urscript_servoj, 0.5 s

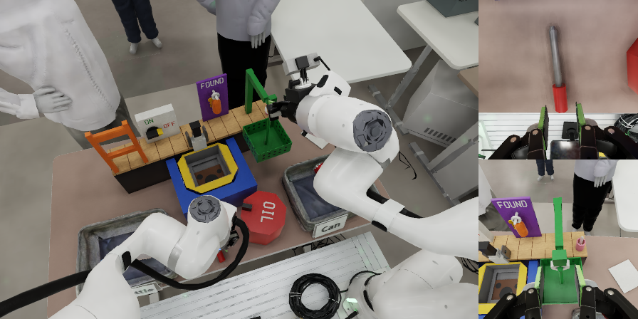R joints 19 -32 5 -134 -23 150 36, 515 -207 407, 79 9 -61, 11 -99 -1, 42. L joints -39 -9 -13 -142 -7 132 -52, 267 47 57, -5 -1 -100, 11 -99 1, 35. Camera 53 45 988, 48 -15 -86, -29 -96 0
servoj([0.3337, -0.5625, 0.0836, -2.3370, -0.3954, 2.6232, 0.6197]) # right
rq_move(132) # right
servoj([-0.6844, -0.1654, -0.2355, -2.4752, -0.1142, 2.3024, -0.9004]) # left
rq_move(152) # left

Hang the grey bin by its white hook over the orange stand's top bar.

rq_move(133) # right
servoj([-0.6410, -0.2558, -0.2557, -2.3266, 0.0459, 2.1628, -0.9747]) # left
rq_move(151) # left
